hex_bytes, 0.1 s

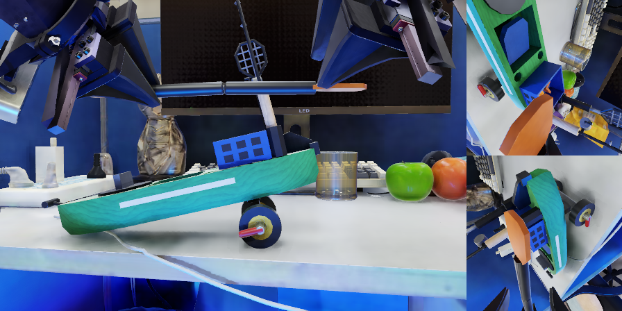R 70 -62 280, -34 54 77, 1 82 -58, 28. L -76 -43 323, 49 49 72, -1 -83 56, 11. Camera 111, 0 4 100, 100 0 0

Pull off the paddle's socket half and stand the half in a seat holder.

8028057FE800800800ACE800800800800800800FFF
